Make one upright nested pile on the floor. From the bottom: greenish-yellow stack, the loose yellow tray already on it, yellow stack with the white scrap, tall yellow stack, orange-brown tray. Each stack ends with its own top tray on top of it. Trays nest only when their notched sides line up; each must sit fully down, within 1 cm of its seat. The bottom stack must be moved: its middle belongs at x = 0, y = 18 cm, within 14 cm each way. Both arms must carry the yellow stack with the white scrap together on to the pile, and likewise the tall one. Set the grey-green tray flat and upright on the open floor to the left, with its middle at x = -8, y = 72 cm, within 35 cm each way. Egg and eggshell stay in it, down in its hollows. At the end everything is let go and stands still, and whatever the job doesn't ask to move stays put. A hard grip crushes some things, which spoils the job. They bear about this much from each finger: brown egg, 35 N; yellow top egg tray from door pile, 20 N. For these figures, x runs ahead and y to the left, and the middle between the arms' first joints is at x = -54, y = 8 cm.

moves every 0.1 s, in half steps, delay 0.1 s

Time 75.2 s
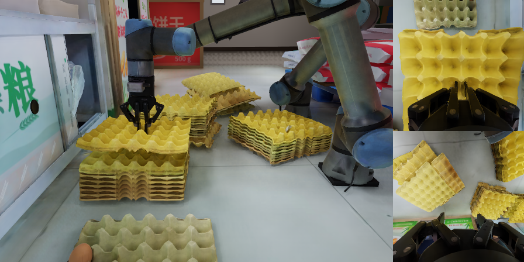C520 R543515629452588501494498400088 L461580457497600497400497502018

hold
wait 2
L500512500
L502520502
L500530502
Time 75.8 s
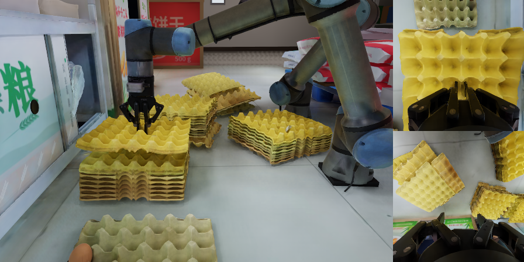C520 R543515629452588501494498400088 L461582457497600497400497502018

L500534504
L498536502
L500534502
L500530500
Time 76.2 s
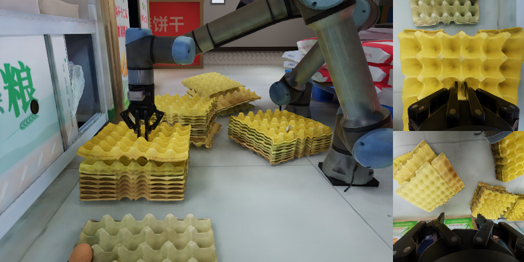C520 R543515629452588501494498400088 L461588457497600497400497502018

L500526500
L498524500
L498524500
L500522500
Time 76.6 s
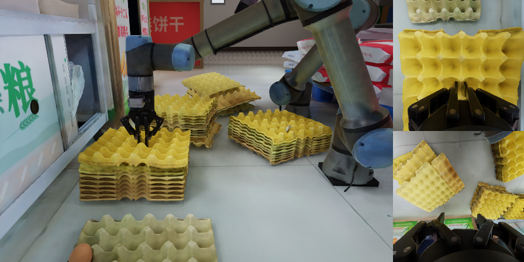C520 R543515629452588501494498400088 L461592457497600497400497502018

L500518500
L500510500
L500504500
hold
